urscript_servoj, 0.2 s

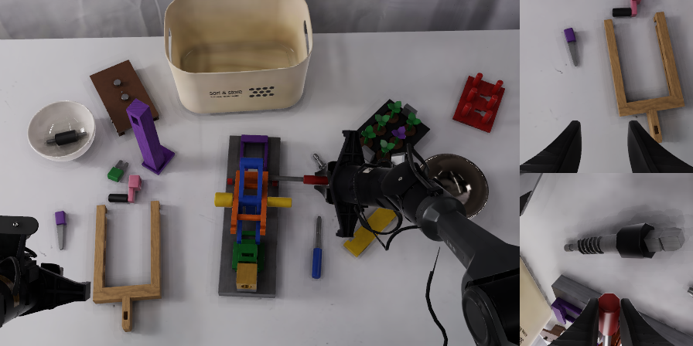R joints 6 114 -66 58 21 52, 441 -124 57, 47 42 -78, -87 8 -48, 14. L joints -6 60 -43 -4 48 5, 253 272 185, 47 -5 -88, -10 -100 0, 32. Camera -3 -4 968, 45 -1 -89, -3 -100 0
servoj([0.1089, 1.9879, -1.1476, 1.0043, 0.3746, 0.9101]) # right
rq_move(218) # right
servoj([-0.1008, 1.0514, -0.7494, -0.0775, 0.8404, 0.0803]) # left
rq_move(173) # left

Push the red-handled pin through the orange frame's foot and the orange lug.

servoj([0.1183, 1.9935, -1.1619, 0.9924, 0.3686, 0.9307]) # right
rq_move(255) # right
